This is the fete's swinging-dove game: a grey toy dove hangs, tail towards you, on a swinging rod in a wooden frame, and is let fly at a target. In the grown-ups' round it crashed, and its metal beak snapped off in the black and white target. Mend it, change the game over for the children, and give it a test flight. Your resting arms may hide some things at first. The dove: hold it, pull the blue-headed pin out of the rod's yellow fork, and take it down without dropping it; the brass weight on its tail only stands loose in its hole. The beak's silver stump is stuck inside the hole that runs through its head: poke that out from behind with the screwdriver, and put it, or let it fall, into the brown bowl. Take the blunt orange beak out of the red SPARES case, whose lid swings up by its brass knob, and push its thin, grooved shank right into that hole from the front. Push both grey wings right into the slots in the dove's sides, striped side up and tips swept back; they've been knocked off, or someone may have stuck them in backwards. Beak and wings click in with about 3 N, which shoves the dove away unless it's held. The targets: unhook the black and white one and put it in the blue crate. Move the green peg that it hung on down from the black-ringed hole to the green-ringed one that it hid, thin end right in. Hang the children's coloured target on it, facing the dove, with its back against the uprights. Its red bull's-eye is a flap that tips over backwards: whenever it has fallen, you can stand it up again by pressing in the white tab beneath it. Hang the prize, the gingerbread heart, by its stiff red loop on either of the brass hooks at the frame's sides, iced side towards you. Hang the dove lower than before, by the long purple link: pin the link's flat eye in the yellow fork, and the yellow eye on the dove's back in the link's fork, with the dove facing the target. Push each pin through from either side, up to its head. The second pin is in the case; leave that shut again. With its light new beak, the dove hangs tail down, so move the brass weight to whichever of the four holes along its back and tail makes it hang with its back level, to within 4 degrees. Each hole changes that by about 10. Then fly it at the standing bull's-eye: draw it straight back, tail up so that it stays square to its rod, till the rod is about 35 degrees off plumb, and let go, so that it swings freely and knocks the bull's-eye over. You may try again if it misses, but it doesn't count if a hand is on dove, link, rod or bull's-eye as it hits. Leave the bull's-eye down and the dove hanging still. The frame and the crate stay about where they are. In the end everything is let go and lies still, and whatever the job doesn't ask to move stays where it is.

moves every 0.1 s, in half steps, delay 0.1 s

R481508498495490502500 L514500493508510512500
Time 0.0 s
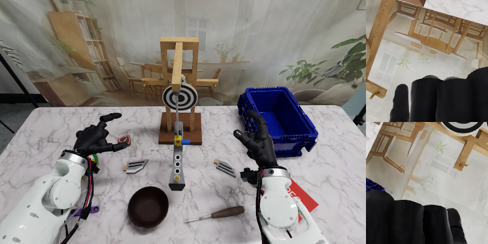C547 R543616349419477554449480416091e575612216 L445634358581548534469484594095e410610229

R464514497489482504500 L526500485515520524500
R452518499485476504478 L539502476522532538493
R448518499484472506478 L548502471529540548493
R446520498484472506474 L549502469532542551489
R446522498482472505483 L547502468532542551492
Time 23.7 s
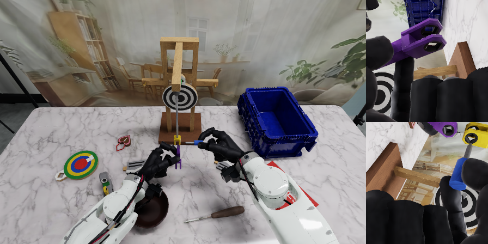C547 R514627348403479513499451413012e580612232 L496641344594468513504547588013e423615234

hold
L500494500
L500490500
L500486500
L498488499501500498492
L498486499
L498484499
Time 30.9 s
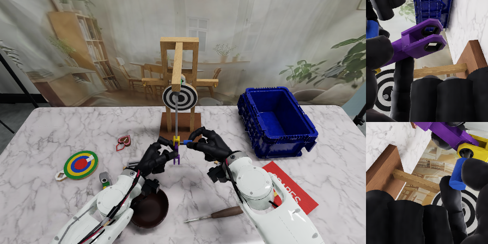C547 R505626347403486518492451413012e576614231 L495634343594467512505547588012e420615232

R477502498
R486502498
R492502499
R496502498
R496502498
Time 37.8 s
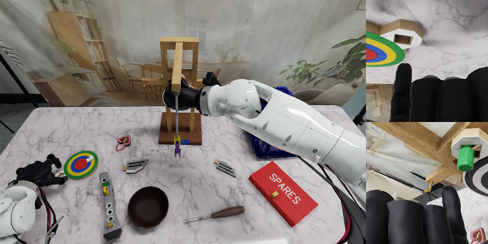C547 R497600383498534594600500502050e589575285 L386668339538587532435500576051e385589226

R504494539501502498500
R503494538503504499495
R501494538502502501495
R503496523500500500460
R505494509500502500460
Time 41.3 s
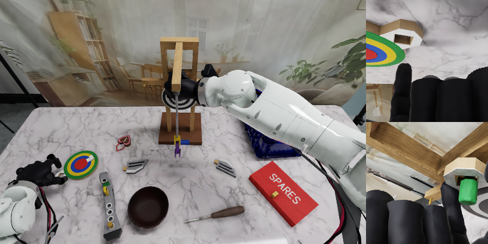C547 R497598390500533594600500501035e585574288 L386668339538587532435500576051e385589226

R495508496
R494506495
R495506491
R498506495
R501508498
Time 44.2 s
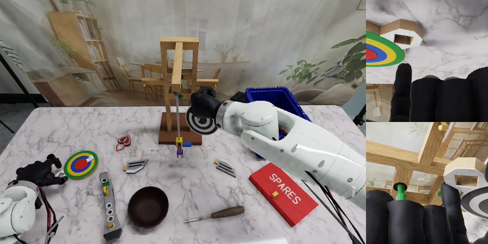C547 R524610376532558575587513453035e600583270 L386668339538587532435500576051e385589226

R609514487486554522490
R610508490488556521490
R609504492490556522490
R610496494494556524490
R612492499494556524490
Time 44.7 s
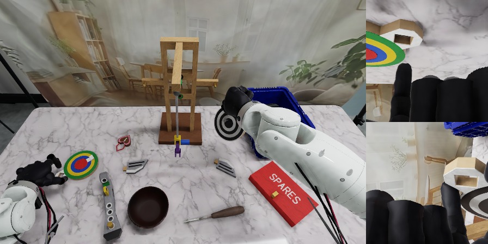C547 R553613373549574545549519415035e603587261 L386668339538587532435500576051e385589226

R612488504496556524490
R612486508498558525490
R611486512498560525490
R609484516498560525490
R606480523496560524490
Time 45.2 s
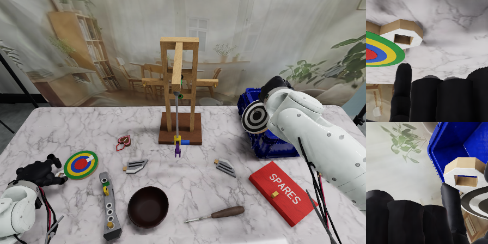C547 R582611373547587514494519402035e600589262 L386668339538587532435500576051e385589226

R604480527494560524490
R599486533491560520490
R596492536488562517490
R564522528492544512490
R536550518495524506490
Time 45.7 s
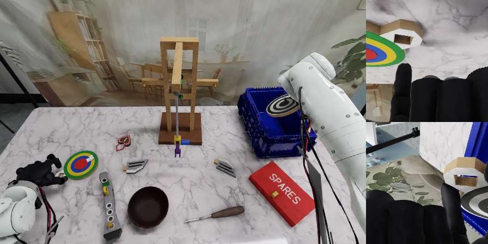C547 R607610380532594486443507418035e590587276 L386668339538587532435500576051e385589226

R515582507497510503490
R503592503
R501602498
R500602496
R500600496
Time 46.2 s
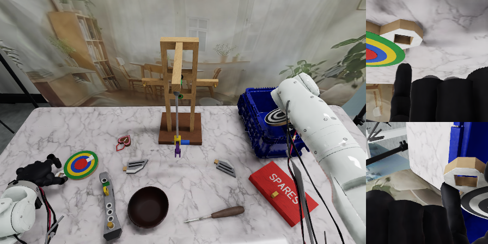C547 R610631382529594483437505423035e584588279 L386668339538587532435500576051e385589226

R500600496
R500572496
R502544496
R500526500
R499520502
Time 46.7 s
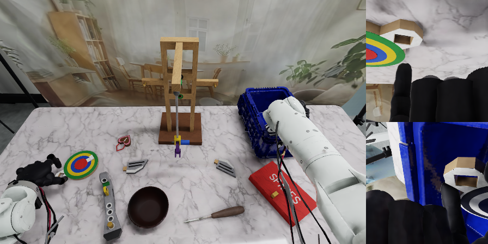C547 R610649381528594482437504423035e579591280 L386668339538587532435500576051e385589226

R498510504
hold
R498498504
R498498504
R497498503
R497498503
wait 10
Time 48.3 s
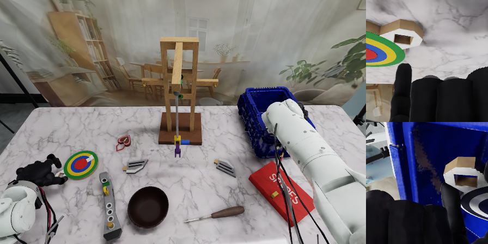C547 R610651381529594482437504423035e578591280 L386668339538587532435500576051e385589226

hold
R500500500500500500514
R500498500500500500514
R500460500500500500510
R500422500
R480416500505488498500
R457428498509478495500
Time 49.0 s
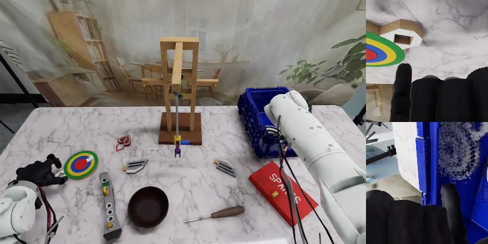C547 R609640382529594483438505422042e582591278 L386668339538587532435500576051e385589226

R423452492516464489500
R398464488521452487500
R386476480519446487500
R391474480520448485500
R391474480522448486500
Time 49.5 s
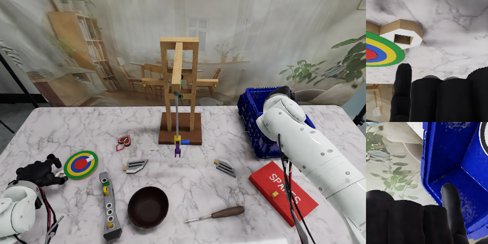C547 R587627381539591512472524407042e592595265 L386668339538587532435500576051e385589226

R390474477521448487500
R392474476519448487495
R392472478520450485495
R393474479520450485500
R393474481519448487500
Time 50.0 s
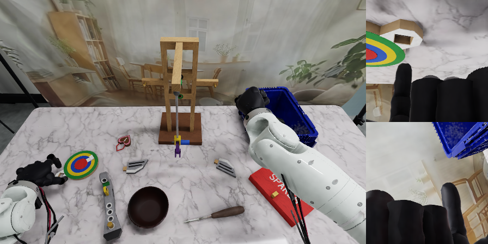C547 R558618377536580549520544413040e598594257 L386668339538587532435500576051e385589226

R397474485521450487500
R396472489521450487500
R396470493522450486495
R400468499522450486495
R397470505522450486500
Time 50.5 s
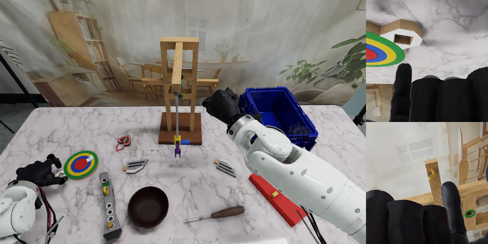C547 R530609374514563576562554443036e599592259 L386668339538587532435500576051e385589226

R399468510522452486500
R400470517522452486500
R400468523522452486500
R423474525518462488500
R444480523513472490500
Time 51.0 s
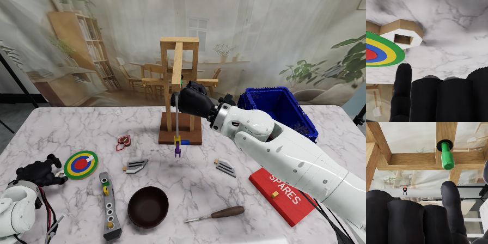C547 R502601376482546587584553489035e592590271 L386668339538587532435500576051e385589226

R476494515507488494500
R496498509
R503504503
hold
hold
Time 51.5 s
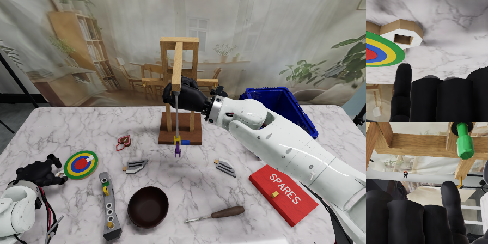C547 R496599378476543587586550499035e587589277 L386668339538587532435500576051e385589226

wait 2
R503504517
R505504533
R507502538500500500493
R508502541500500500493
R506504527500502500481
R502504510500502500484
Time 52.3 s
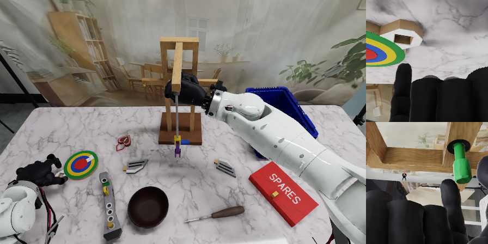C547 R497600386476543587587550499022e583588280 L386668339538587532435500576051e385589226

R500504500500500500486
R500502500500500500490
R501502498500500500491
R501502498498500499491
hold
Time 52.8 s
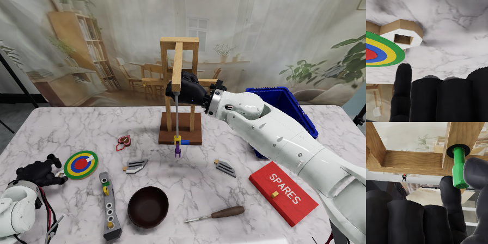C547 R497600386476543587587550499013e582587281 L386668339538587532435500576051e385589226

hold
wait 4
R502500501
R501500498
R498502495
R500500491
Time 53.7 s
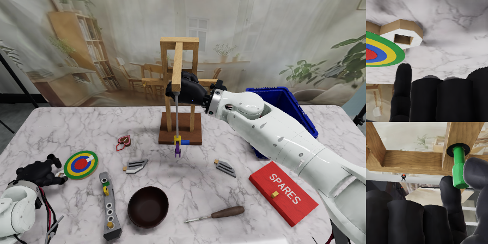C547 R497600386476544587587550499013e583587281 L386668339538587532435500576051e385589226

R502500490
R501500487
R499500487
R500500491
hold
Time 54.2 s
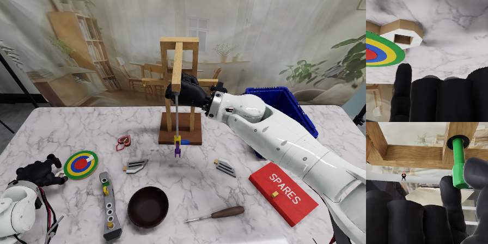C547 R497600383476544587587550499013e585588279 L386668339538587532435500576051e385589226

hold
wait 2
R500500485
R500500471
R497524472
R496546481
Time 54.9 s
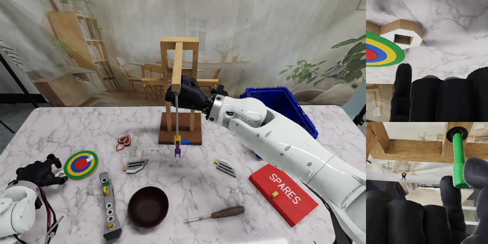C547 R497600380476544587587550499013e586589277 L386668339538587532435500576051e385589226

R496578489
R495596498
R496588498
R500570500
R499534502
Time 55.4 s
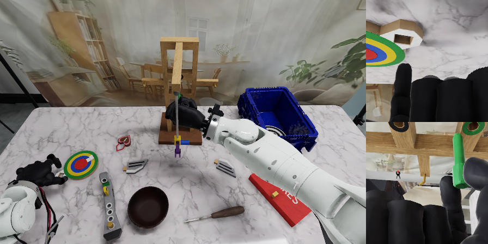C547 R497618378476543587587550499013e582594275 L386668339538587532435500576051e385589226

R498514499
hold
hold
hold
hold
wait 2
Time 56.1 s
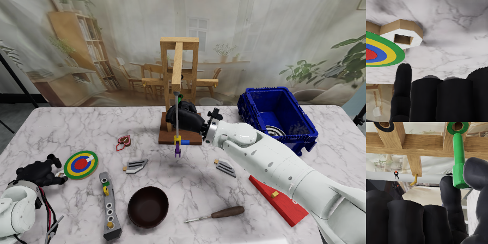C547 R496621378476544587587550499013e581594275 L386668339538587532435500576051e385589226

hold
R500496504494500499491
R501494512487500501491
R502486514488500501491
R504486515
R502492514
R501492512
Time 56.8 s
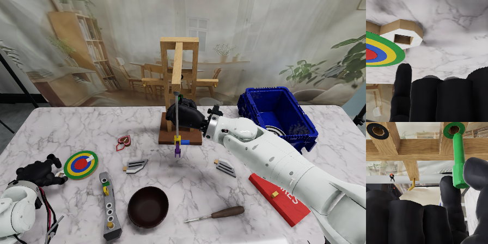C547 R497621380476550583587549495013e580593277 L386668339538587532435500576051e385589226

R502490510
R500492509
R497496507
R501498507
R505500509
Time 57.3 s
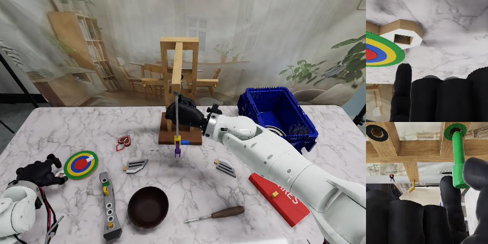C547 R496621381476550583587550495012e579593278 L386668339538587532435500576051e385589226

R508496508
R500500500500500500491
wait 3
R500496496
R500494489
R501498492
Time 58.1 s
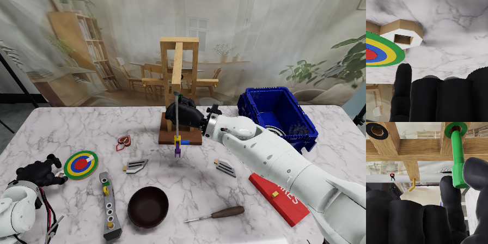C547 R496621380475550583587550496012e579593278 L386668339538587532435500576051e385589226

R501500503
R501500512
R501496512
R502492510
R499496508
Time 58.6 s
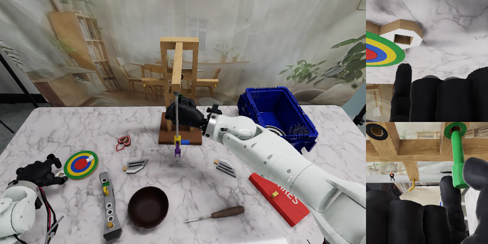C547 R496621380475550583587550496012e579593278 L386668339538587532435500576051e385589226

R497498507
R499500506
R504500506
R506496507
R506492505
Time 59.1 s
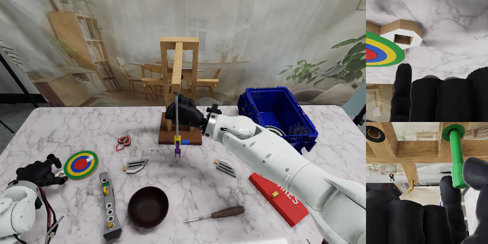C547 R496622381475550583587550496012e578593278 L386668339538587532435500576052e385589226

R504492511
R502494516
R499494513
R501494513
R502496516
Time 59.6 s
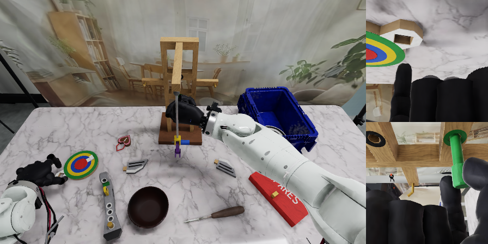C547 R496621383475550583587549496012e577592279 L386668339538587532435500576052e385589226

R500496515
R501496513
R500496515
R500496515
R500500500
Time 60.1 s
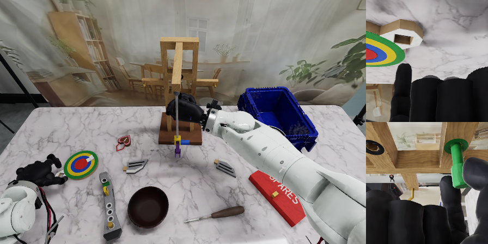C547 R496621386475550583587550496012e575592281 L386668339538587532435500576052e385589226

R500500500500500500492
hold
hold
hold
hold
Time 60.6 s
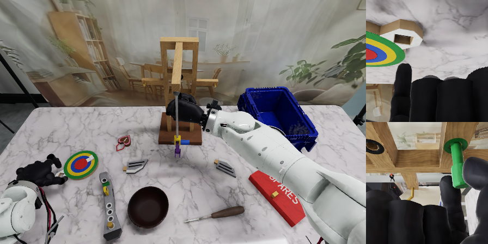C547 R496621385475550583587550497012e575592281 L386668339538587532435500576052e385589226

R502496496494494499492
R504494491485486500492
R502494495491490500492
R502496501
R500496504
R499494506
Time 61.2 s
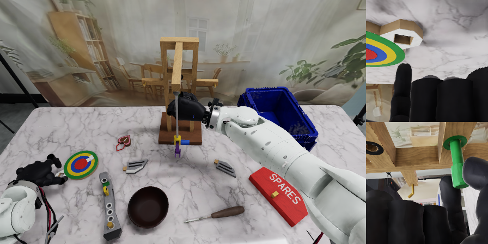C547 R497621384470555578587550499012e575590282 L386668339538587532435500576052e385589226

R498496505
R496498505
R498500504
R501502503
R504500502
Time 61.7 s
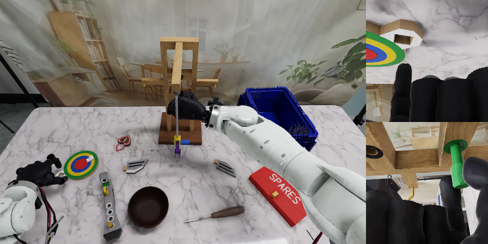C547 R497621386470555578587550499012e574590283 L386668339538587532435500576052e385589226

R504496502
R502496505
R499498506
R500498511
R501498513
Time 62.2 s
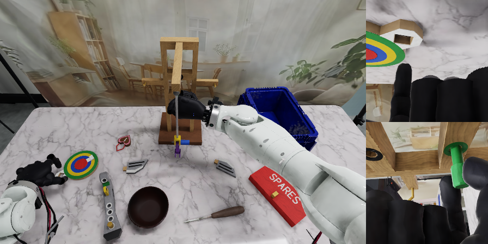C547 R497621386470555578587550499012e573589284 L386668339538587532435500576052e385589226

R500498509
R500500500500500500492
R500500500
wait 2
L493508501500502500500
L489518504
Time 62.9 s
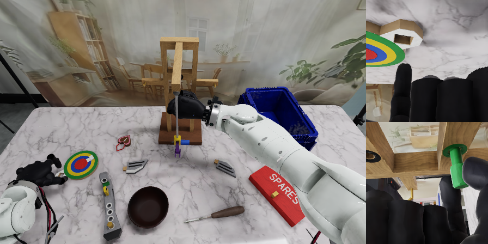C547 R496621387469555577587550499012e572589284 L386668339538587532436500577052e385590226

L488522503
L495516502
L495516502500502500493
L494518504501502498493
L489520504
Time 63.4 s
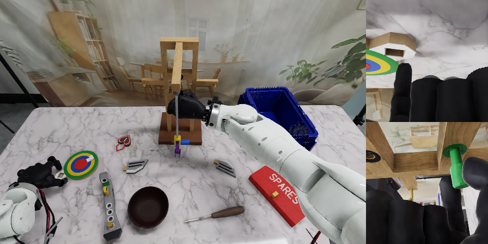C547 R496621387469555577587550499012e572589284 L384673340539587531437500577049e387592228

L491516505
L495510502
L497504501
L499504502
L501506503
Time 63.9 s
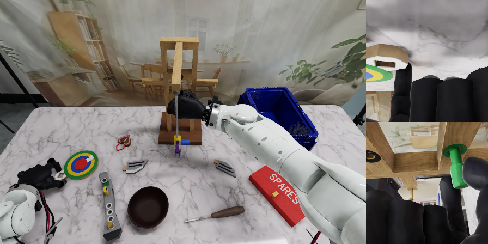C547 R496621387469555577587550499012e572589284 L382675340539586532436501577047e388593229

L502506501
L500500500
hold
hold
hold
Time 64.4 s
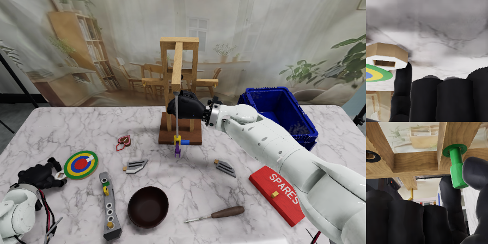C547 R496621387469555577587550499012e572589284 L382676341539586532437500577047e388594230

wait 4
L500500500502500501488
L503500499502502501488
L502502496500500500463
L502502496500500500467
L501502498500500500467
L501502498500500500467
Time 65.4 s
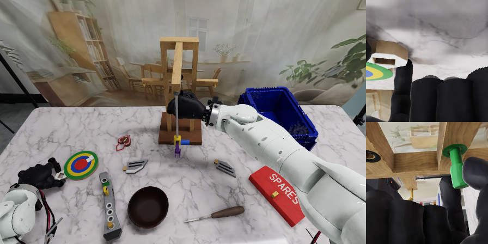C547 R496621387469555577587550499012e572589284 L382675341539586532437499577037e388593229

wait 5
R499500502500500500514 L501484498
R501500503500500500507 L500466500
R501500503500500500516 L498436504
R501498503500500500515 L499420506
R505498465498502504508 L524426520506512511490
R512498429498504505500 L546438534511522520490
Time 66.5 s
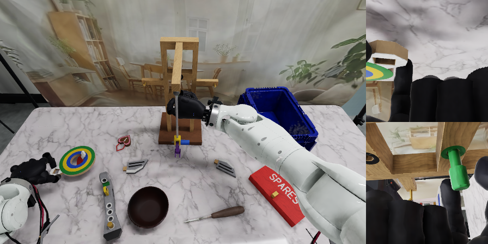C547 R497621387470555578587550498026e574590283 L383664341538587532437499578037e383587227

R543514414488514521500 L575452544516532529490
R567516418481526538500 L589456555519538535490
R585528422477532542500 L599460553519538535490
R584530424476532544500 L600458551521538536490
R585532428476534544500 L602458547521540536490
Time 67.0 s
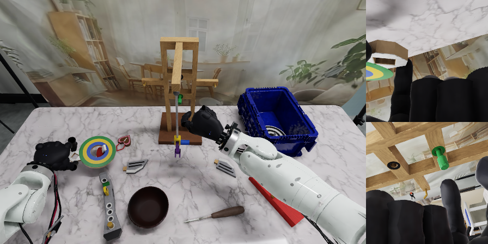C547 R512624368470558576567569473027e590598261 L403653351521591535469472591037e383587232

R586536429476536544500 L602456546520540538490
R585540428473536545500 L602456541520540538490
R586542431473536547500 L605456540520542538490
R585544433474538548505 L603458535520542538490
R584544434474538548505 L603456535522542538490
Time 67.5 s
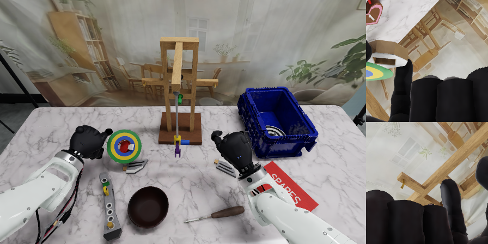C547 R535634352470562572518578440028e597602237 L429644361503588547518453587037e386589242

R582546434474538548500 L602456532522542540490
R583544436474540548500 L602454532520540539490
R582546438474540550500 L602454532520540538490
R582544438474540550500 L603452530522542538490
R584542439474540548500 L601454529522542540490
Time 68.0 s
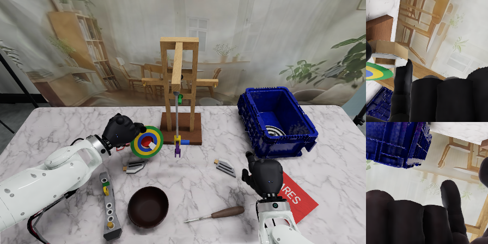C547 R557646336466565567460555426031e595602217 L455635367493577564565455561037e390589255

R586542440476542549500 L603452530522542540490
R586540440476540549500 L604450533522542538490
R587538438474540548500 L602450532522542538490
R575526450479532537500 L601452534522542540490
R558516462486524527500 L602452537522540540490
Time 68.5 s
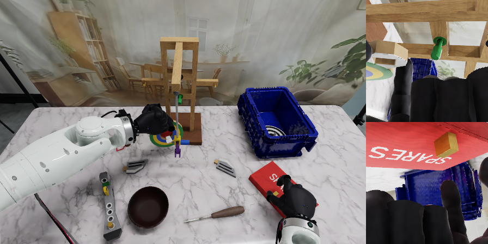C547 R579658320460565565420510441031e590599201 L481626373495561579595479523037e399585271

R530506483494512513500 L584456533518532532490
R509498495 L565464527514526524490
R502496501 L529480517507512514490
L507488510
L498496505
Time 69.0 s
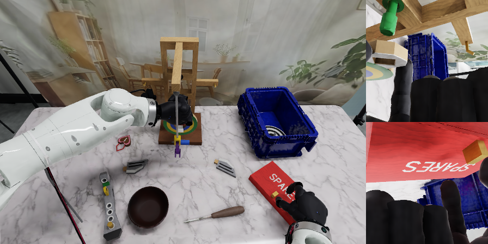C547 R584660317460564565415500447031e590598198 L498619379501551586600499499037e409579284

L498496504
L498496504
L498496504
L498496504
L498496504
L499496502
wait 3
L501498507
L503498512
